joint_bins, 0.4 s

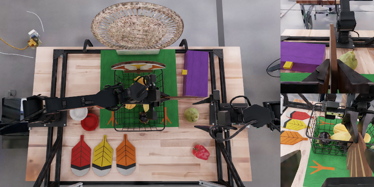R joints 3 37 53 -45 3 -7, -3 -221 307, 0 88 -48, 99 7 13, 79. L joints 10 110 87 1 8 4, 70 -120 245, 2 -92 -39, -100 -1 -1, 6. Camera -2 -3 920, 13 -1 -99, 0 -100 1

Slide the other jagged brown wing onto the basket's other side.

128 128 128 128 128 128 254 128 127 121 134 128 128 0
